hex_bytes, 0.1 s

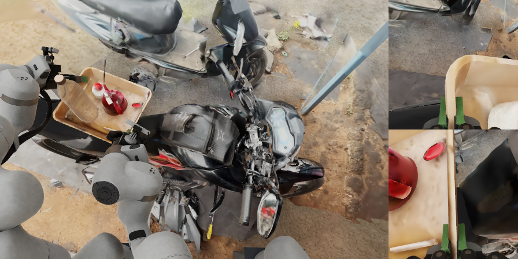R -258 843 348, -9 67 74, 82 46 -33, 10. L -465 830 584, 51 71 48, 86 -37 -36, 10. Camera 1910, -2 92 40, 100 2 0

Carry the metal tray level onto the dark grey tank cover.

8358747C77D781D81FFFD8118A58527D17E7829FEB
